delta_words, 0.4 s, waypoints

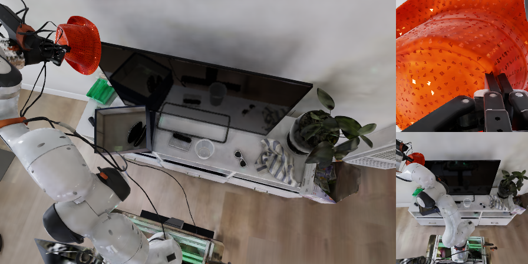R -476 641 523, 39 67 64, 73 20 -65, 4. Camera 1329, 0 95 31, 100 0 0

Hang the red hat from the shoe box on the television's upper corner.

R right 3 down 24 away 21 tipaway 1 tipright 1 close 4
